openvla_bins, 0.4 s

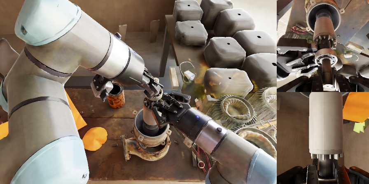R 51 15 487, -66 -49 57, -74 53 -41, 30. L 49 -21 439, 56 24 79, -45 -71 54, 21. Camera 815, 0 -60 -80

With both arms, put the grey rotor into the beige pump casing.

131 130 127 128 128 128 1 131 130 128 128 128 128 0
